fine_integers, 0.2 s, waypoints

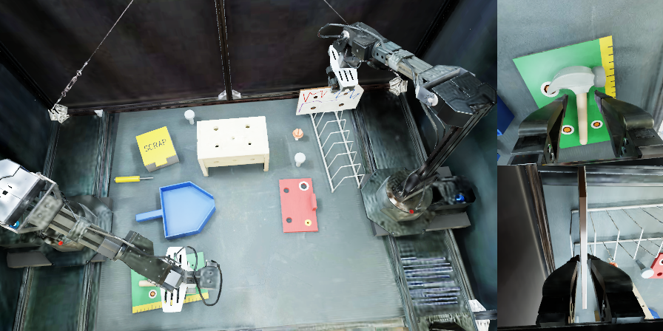R 342 -320 139, -1 0 -100, -100 -4 1, 7. L -170 172 26, 0 -2 -100, -100 7 0, 36. Camera -287 -20 983, 42 -2 -91, -9 -100 -2
34214,-32009,13923,22637,-21739,-151,681,-17018,17166,2577,21270,-22855,227,3570

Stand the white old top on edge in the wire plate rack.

34092,-32064,13337,22715,-21630,-157,0,-17020,17163,2580,21266,-22850,228,3506
